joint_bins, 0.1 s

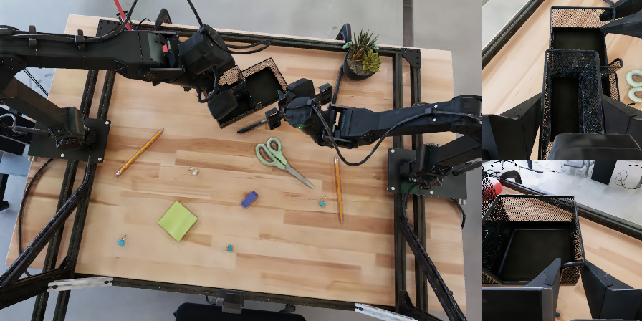R joints -7 97 45 9 42 32, 165 -83 98, 73 45 -52, 53 -85 1, 19. L joints 17 92 69 -33 -9 -13, 149 72 152, 32 -48 -82, -84 -54 -1, 49. Camera -166 6 782, 20 1 -98, 10 -99 1

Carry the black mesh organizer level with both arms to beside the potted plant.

128 128 128 125 130 131 0 130 130 130 128 131 132 17
